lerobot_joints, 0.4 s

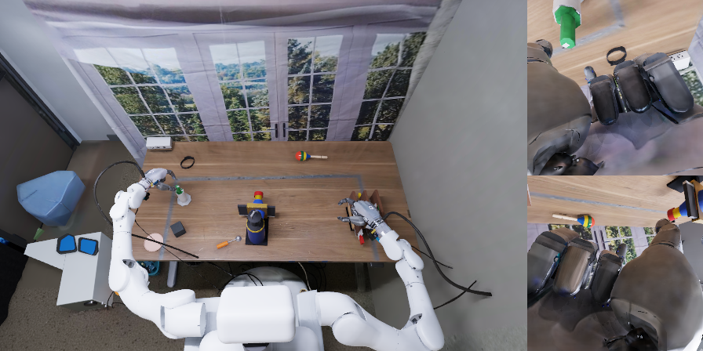R joints -100 -57 28 -98 0 36 7, 430 -374 216, 27 65 -71, -96 20 -19, 51, tips -51 -138 228, -47 -201 228, -17 -149 123, 4 -150 118, 19 -160 112. L joints 27 58 20 -66 22 -24 -28, 657 398 178, 6 -23 -97, 98 21 1, 47, tips -73 132 225, -74 192 225, -35 144 125, -13 145 122, 3 153 113. Camera -113 -18 1442, 53 -2 -85, -7 -100 -2
{"right_j1.pos": -100.3, "right_j2.pos": -56.8, "right_j3.pos": 28.5, "right_j4.pos": -97.7, "right_j5.pos": -0.2, "right_j6.pos": 36.3, "right_j7.pos": 6.8, "right_grip.pos": 54, "right_thumb_x.pos": -50.6, "right_thumb_y.pos": -138.3, "right_thumb_z.pos": 227.9, "right_index_x.pos": -46.7, "right_index_y.pos": -201.0, "right_index_z.pos": 228.2, "right_middle_x.pos": -16.8, "right_middle_y.pos": -148.9, "right_middle_z.pos": 123.1, "right_ring_x.pos": 3.8, "right_ring_y.pos": -149.8, "right_ring_z.pos": 117.8, "right_little_x.pos": 18.9, "right_little_y.pos": -160.0, "right_little_z.pos": 111.8, "left_j1.pos": 27.0, "left_j2.pos": 57.8, "left_j3.pos": 19.8, "left_j4.pos": -66.2, "left_j5.pos": 21.7, "left_j6.pos": -23.7, "left_j7.pos": -28.4, "left_grip.pos": 50, "left_thumb_x.pos": -73.0, "left_thumb_y.pos": 131.9, "left_thumb_z.pos": 225.0, "left_index_x.pos": -73.8, "left_index_y.pos": 191.5, "left_index_z.pos": 225.5, "left_middle_x.pos": -34.6, "left_middle_y.pos": 144.5, "left_middle_z.pos": 124.5, "left_ring_x.pos": -12.7, "left_ring_y.pos": 145.0, "left_ring_z.pos": 122.0, "left_little_x.pos": 3.3, "left_little_y.pos": 152.7, "left_little_z.pos": 113.4}

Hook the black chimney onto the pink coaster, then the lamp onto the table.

{"right_j1.pos": -100.3, "right_j2.pos": -56.8, "right_j3.pos": 28.5, "right_j4.pos": -97.7, "right_j5.pos": -0.2, "right_j6.pos": 36.3, "right_j7.pos": 6.8, "right_grip.pos": 52, "right_thumb_x.pos": -50.7, "right_thumb_y.pos": -138.2, "right_thumb_z.pos": 227.9, "right_index_x.pos": -46.7, "right_index_y.pos": -201.0, "right_index_z.pos": 228.2, "right_middle_x.pos": -16.8, "right_middle_y.pos": -148.9, "right_middle_z.pos": 123.1, "right_ring_x.pos": 3.8, "right_ring_y.pos": -149.8, "right_ring_z.pos": 117.8, "right_little_x.pos": 18.8, "right_little_y.pos": -160.1, "right_little_z.pos": 111.7, "left_j1.pos": 27.1, "left_j2.pos": 56.3, "left_j3.pos": 21.0, "left_j4.pos": -64.6, "left_j5.pos": 23.3, "left_j6.pos": -24.1, "left_j7.pos": -26.2, "left_grip.pos": 48, "left_thumb_x.pos": -73.0, "left_thumb_y.pos": 131.9, "left_thumb_z.pos": 225.0, "left_index_x.pos": -73.8, "left_index_y.pos": 191.6, "left_index_z.pos": 225.5, "left_middle_x.pos": -34.6, "left_middle_y.pos": 144.4, "left_middle_z.pos": 124.6, "left_ring_x.pos": -12.7, "left_ring_y.pos": 145.0, "left_ring_z.pos": 122.0, "left_little_x.pos": 3.3, "left_little_y.pos": 152.7, "left_little_z.pos": 113.4}
